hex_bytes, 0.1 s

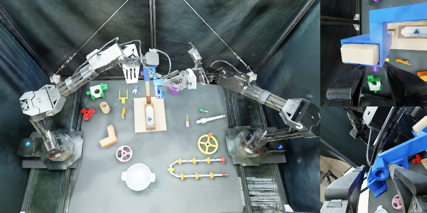R 24 648 411, -100 -1 -8, -7 69 72, 36. L -89 723 506, 20 93 31, 8 30 -95, 26. Camera 1043, 1 90 43, 100 -2 0

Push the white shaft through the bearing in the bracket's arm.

7F78057D58037F98036A48018017CF80080080091B
